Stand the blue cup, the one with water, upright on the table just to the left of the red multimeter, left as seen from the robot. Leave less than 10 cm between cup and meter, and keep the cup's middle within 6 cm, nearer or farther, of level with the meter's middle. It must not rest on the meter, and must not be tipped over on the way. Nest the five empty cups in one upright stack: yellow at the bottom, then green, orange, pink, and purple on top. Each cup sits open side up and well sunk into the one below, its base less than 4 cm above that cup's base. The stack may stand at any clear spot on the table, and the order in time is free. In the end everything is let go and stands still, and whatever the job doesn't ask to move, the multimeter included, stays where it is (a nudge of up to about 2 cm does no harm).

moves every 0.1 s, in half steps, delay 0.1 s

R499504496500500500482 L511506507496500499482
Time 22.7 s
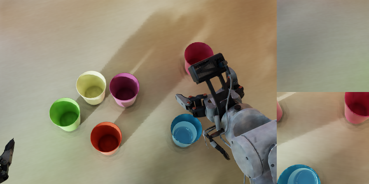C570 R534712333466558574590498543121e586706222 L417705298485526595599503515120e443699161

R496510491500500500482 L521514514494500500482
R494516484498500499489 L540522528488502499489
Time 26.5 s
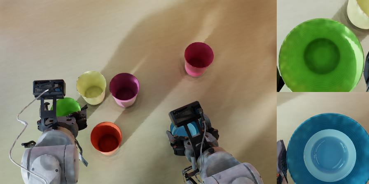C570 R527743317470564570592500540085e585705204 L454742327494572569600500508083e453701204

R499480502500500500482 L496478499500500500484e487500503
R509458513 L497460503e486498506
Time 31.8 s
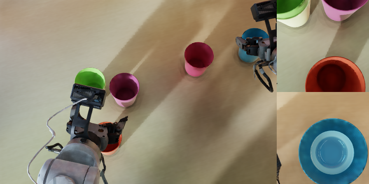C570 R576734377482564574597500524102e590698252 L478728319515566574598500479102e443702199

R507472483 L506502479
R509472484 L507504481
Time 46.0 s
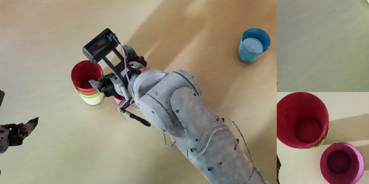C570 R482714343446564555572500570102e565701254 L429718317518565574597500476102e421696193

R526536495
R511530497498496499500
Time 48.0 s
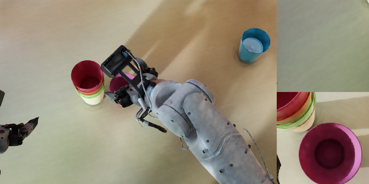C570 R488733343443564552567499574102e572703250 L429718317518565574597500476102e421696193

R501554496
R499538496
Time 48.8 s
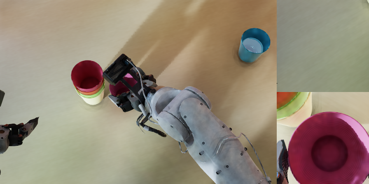C570 R488742343443564551567500575083e572703249 L429718317518565574597500476102e421696193

R499448502
R501426502
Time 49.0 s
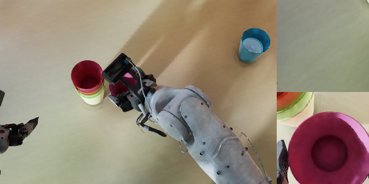C570 R488740343443565551566500575083e572703249 L429718317518565574597500476102e421696193

R498404506
R498396506
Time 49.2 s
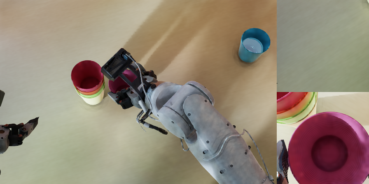C570 R488731342443565550566500575083e572703250 L429718317518565574597500476102e421696193

R498392506
R499392504
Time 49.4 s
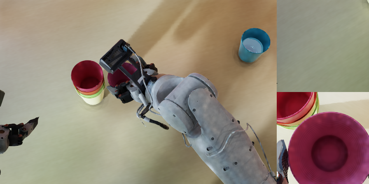C570 R488724342443565551567500575083e572702251 L429718317518565574597500476102e421696193

R497398503
R495402503
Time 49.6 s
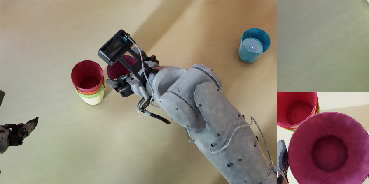C570 R488712342444565551567500575083e570700255 L429718317518565574597500476102e421696193

R497428503
R497450503
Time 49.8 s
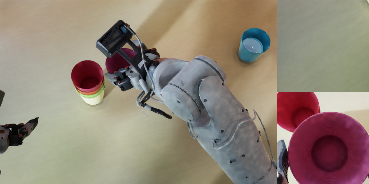C570 R488703343443565551567500575083e569699258 L429718317518565574597500476102e421696193

R498478501
R496488501e506494510
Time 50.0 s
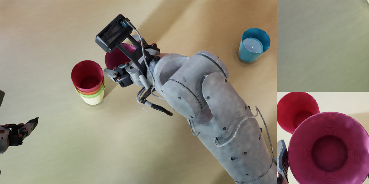C570 R488700343443565551567499575083e568698259 L429718317518565574597500476102e421696193

R498496499e507496506
hold
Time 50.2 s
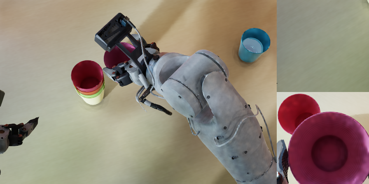C570 R488699343443564551567500574083e569697260 L429718317518565574597500476102e421696193

hold
hold
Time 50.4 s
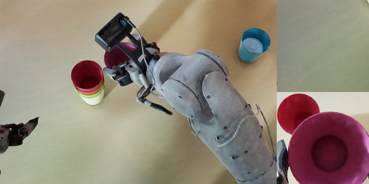C570 R488699343443564551567500574083e569697260 L429718317518565574597500476102e421696193

R487498501
R475498501
R452498501
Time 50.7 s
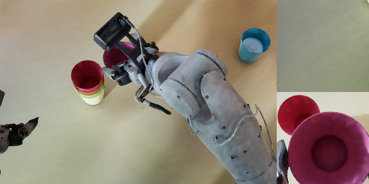C570 R487699343443564552567499574083e568697261 L429718317518565574597500476102e421696193

R437498503
R431498502e466480524
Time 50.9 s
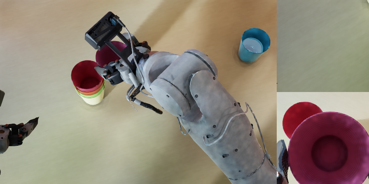C570 R482699344443564552567499574083e565696262 L429718317518565574597500476102e421696193

R431500502e466478524
R441518504
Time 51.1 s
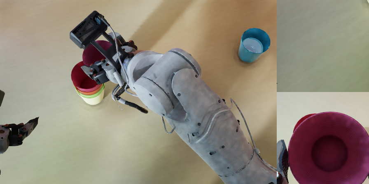C570 R475699344443564552567500574083e561694264 L429718317518565574597500476102e421696193

R448536502
R471556500
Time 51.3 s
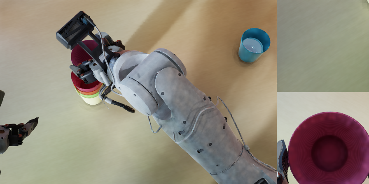C570 R469701345443564552567499574083e558693265 L429718317518565574597500476102e421696193

R488564497
R499568498
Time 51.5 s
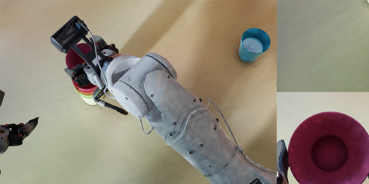C570 R466706345442563552567500575083e557694264 L429718317518565574597500476102e421696193

R501566496
R502556499
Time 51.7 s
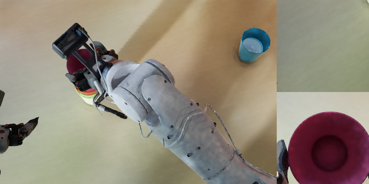C570 R466712345442563552567500575083e558695262 L429718317518565574597500476102e421696193

R502546499
R502530499
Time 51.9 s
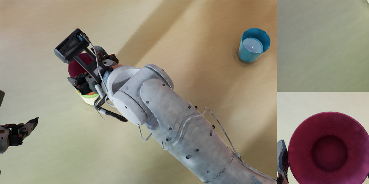C570 R466717345443564552567500575083e558696261 L429718317518565574597500476102e421696193

R502522499
R502512499498500499520
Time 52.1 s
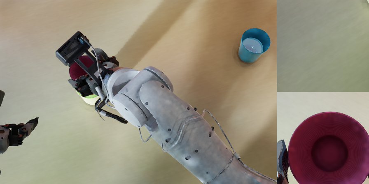C570 R466719345443564551567500575083e558696260 L429718317518565574597500476102e421696193

R502508499498500499520
R502504499500500500515
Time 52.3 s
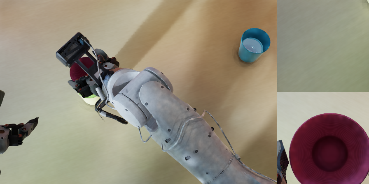C570 R466720344443564551567500575093e558697260 L429718317518565574597500476102e421696193

R504504501
R502504501
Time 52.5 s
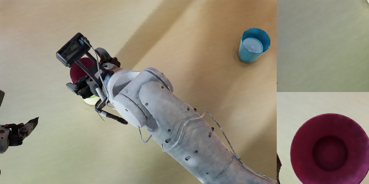C570 R466720344443564551567500575101e558697260 L429718317518565574597500476102e421696193

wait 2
R502500501
hold
R502490501
R500480500
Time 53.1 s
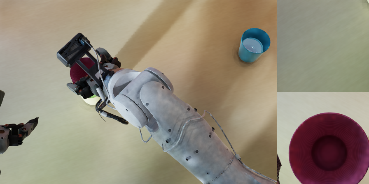C570 R466720344443564551567500575102e559697260 L429718317518565574597500476102e421696193

R502452499
R505430495
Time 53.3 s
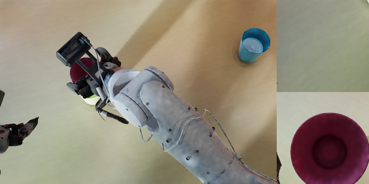C570 R466719344443564551567500575102e559696260 L429718317518565574597500476102e421696193

R516422488
R526426480
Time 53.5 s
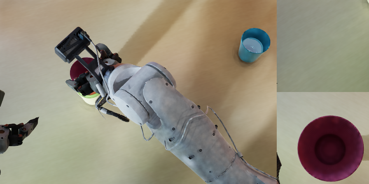C570 R467711343443565551567500575102e559696262 L429718317518565574597500476102e421696193

R523448484
R514468487
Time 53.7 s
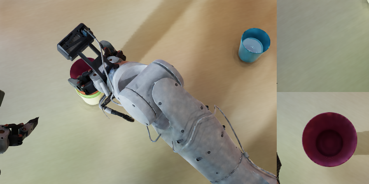C570 R470704341443564551567500575102e560696262 L429718317518565574597500476102e421696193

R508488494
R502494499
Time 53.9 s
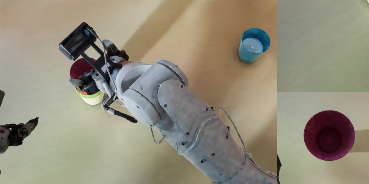C570 R471702340443564551567500575102e561696262 L429718317518565574597500476102e421696193

hold
hold
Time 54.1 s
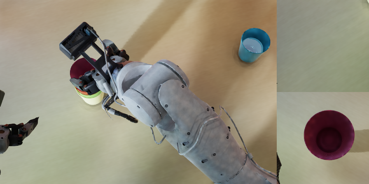C570 R471702340443564551567500575102e561696262 L429718317518565574597500476102e421696193

hold
hold
